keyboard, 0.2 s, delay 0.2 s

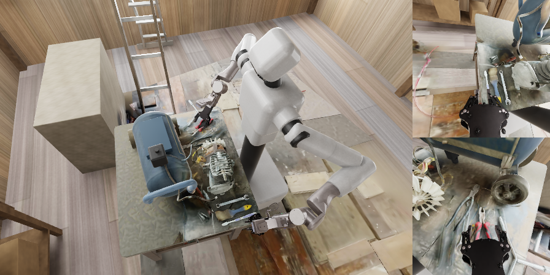R -37 1175 875, -46 73 -50, -73 0 68, 69. L 193 1096 246, -67 74 7, -17 -25 95, 24. Camera 1221, 0 84 55, 100 0 0

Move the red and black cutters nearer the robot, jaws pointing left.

-
